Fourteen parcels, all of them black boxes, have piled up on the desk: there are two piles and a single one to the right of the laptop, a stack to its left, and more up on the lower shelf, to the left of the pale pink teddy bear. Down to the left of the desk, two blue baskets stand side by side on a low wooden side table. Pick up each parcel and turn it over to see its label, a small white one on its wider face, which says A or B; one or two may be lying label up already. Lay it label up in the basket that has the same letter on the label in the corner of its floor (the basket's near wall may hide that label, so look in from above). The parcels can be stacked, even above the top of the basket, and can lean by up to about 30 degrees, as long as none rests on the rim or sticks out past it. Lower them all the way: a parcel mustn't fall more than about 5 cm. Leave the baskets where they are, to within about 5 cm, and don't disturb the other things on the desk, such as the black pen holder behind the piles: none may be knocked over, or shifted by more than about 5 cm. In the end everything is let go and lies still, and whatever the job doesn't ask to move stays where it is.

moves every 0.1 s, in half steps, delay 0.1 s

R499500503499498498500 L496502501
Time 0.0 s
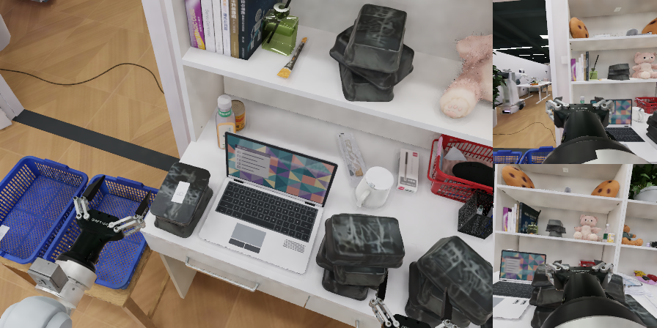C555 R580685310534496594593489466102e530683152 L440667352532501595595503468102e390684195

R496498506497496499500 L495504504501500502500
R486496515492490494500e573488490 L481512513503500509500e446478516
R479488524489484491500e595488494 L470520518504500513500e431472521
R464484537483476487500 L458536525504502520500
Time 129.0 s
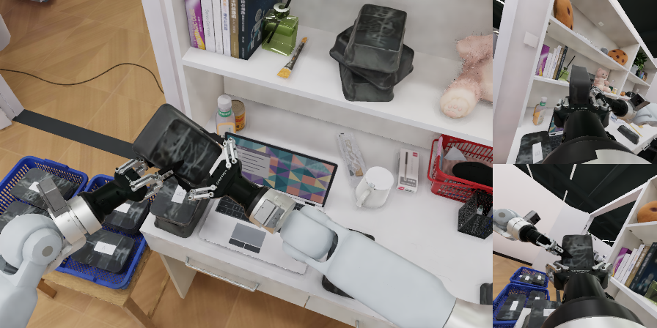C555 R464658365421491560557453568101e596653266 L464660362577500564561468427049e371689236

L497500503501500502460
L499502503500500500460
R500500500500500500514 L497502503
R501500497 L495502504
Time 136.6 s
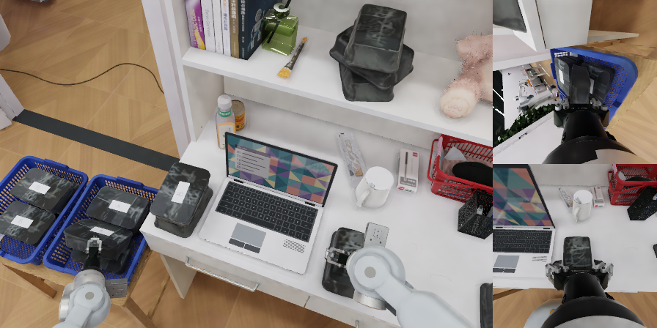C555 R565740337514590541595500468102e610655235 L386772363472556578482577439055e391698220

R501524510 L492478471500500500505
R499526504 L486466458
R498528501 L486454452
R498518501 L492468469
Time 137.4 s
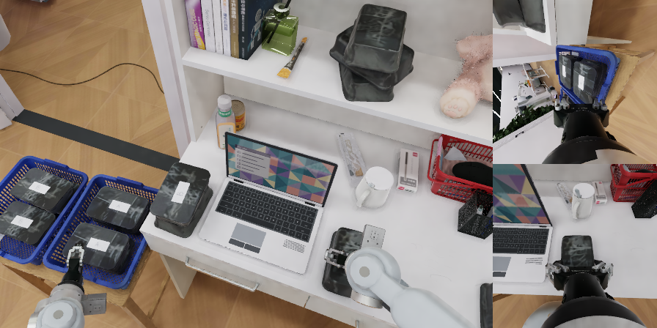C555 R566747339514590541595500468101e609655238 L383760351480558579488578439068e385688206

R496480501502498499460 L501450516504510473511e463470496
R495462504503498501460 L508454523503510476500e466480507
R480442509509492501460 L520456529502512474500
R471428514515488499490 L514458529502508474500
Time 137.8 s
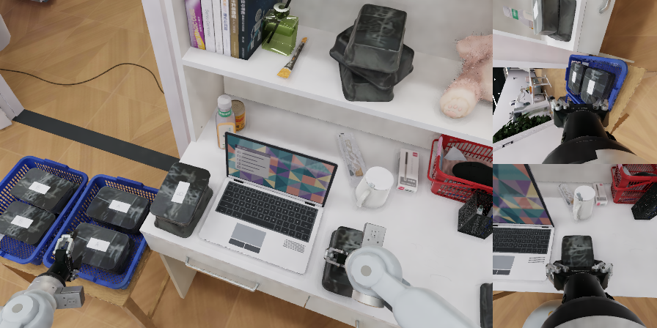C555 R565743339513590542595500470101e610654238 L385750354499559581500581441081e379684205

R454432513518482498490 L515460531503508478500
R448438515523480499490 L516464528502508480500
R454456509517484501490 L509478520499506485500
R456460506516482499490 L507478521501506485500
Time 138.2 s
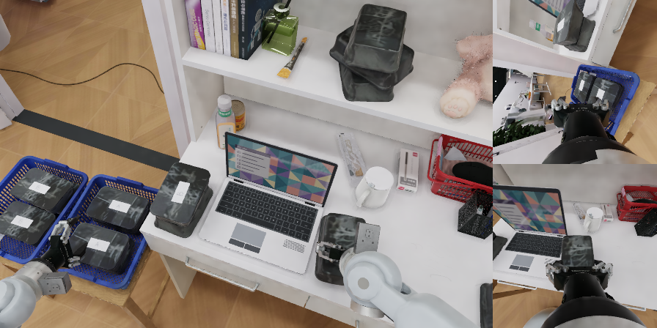C555 R557730342508583555598502482101e612651235 L389742360514557581511581442081e376684209

R447454511520478497490 L512474523500506481500
R451460506516482499490 L507476521499504485500
R453460505517482501490 L510474522501506485500
R449452511523480499490 L514474523502506480500
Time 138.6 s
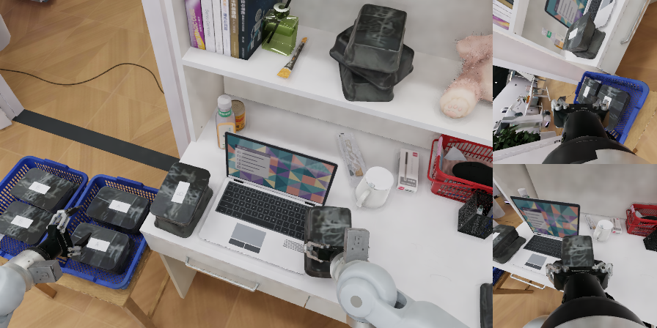C555 R547722344501575566600502495101e612650234 L393736365525553581518579442081e374684213

R456460506518484498490 L507478521501504485500
R451462504516482499490 L509480520499506485500
R448456507519478500490 L512474523500508481500
R455462504517482501490 L508476523501506485500
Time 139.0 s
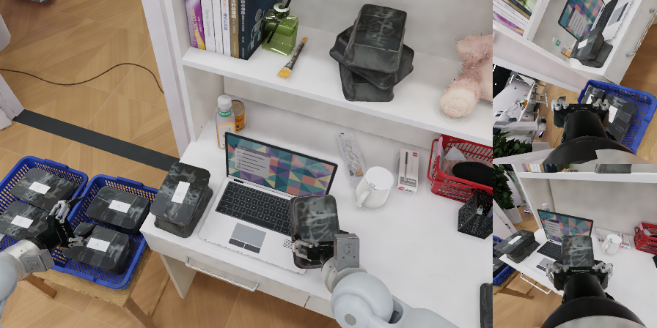C555 R538713346493565575600500509100e613650232 L396730369536549580526577442081e373685218

R458458508518484498490 L507480521501504485500
R448452509520480497490 L512474523500506481500
R452458508516482499490 L507478521499506485500e486496528
R452458508518482498490 L508478523501504485500
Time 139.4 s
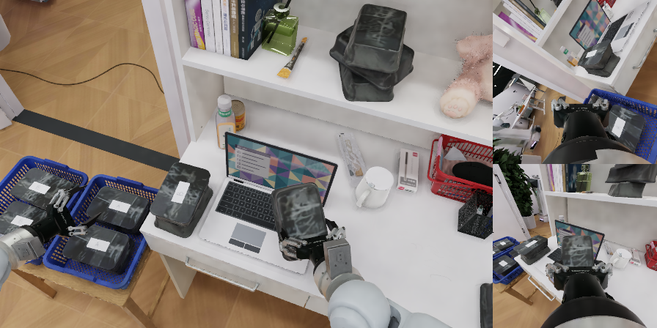C555 R529705348483555582597497522100e613649232 L399724374545542578533574441081e371686224

R444450510523478499490 L514476523500506481500
R451460506517482501490 L513480519499506485500
R453460510517482501490 L509480520499506485500
R441454513521478499490 L516476522500506481500
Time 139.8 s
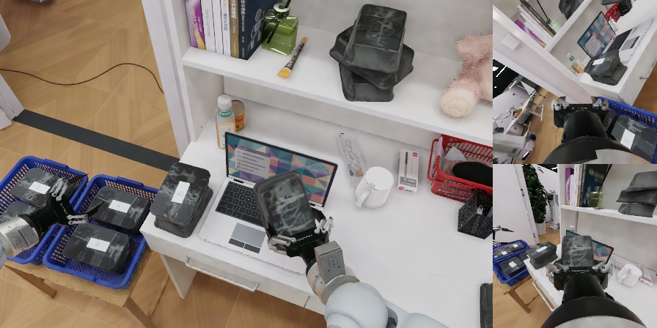C555 R519697350472544586594492534100e613649233 L402718378554535577540570440081e370687230

R450460515518482498490 L511480521501506483500
R451462516517484501490e491516516 L515480518501506483500
R445458518519482500490e489518518 L515476520501504483500
R446460516519482500490 L517476520501506483500
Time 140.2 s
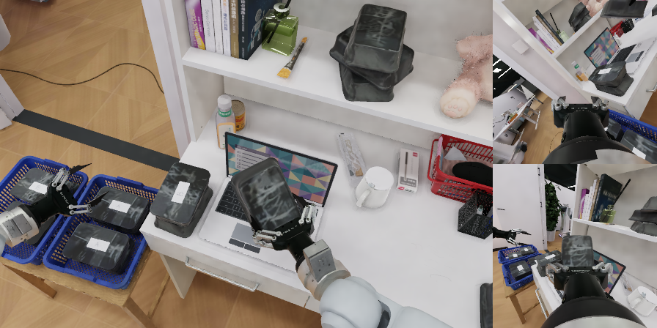C555 R508689353461532586588485546100e612650236 L406711383561527575546564439081e370688236

R446460516520482502490 L519476519501506483500
R443458519520482502490 L517474520501504483500
R445462518517482501490 L518474517499504484500
R445460518519482500490 L519474519499506484500
